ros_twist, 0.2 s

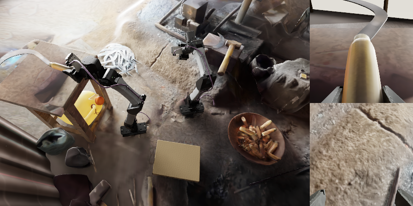R 308 -235 347, 59 21 -78, 80 -26 54, 58. L 181 492 602, 61 79 -7, 79 -61 0, 32. Camera -560 301 1280, 49 -19 -85, -37 -93 0

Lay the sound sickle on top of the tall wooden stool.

right_twist: {linear: {x: 0.000, y: 0.000, z: 0.000}, angular: {x: 0.00, y: 0.00, z: 0.00}}
right_gripper: {position: 0.058}
left_twist: {linear: {x: 0.002, y: -0.003, z: -0.025}, angular: {x: -0.09, y: 0.07, z: 0.00}}
left_gripper: {position: 0.000}
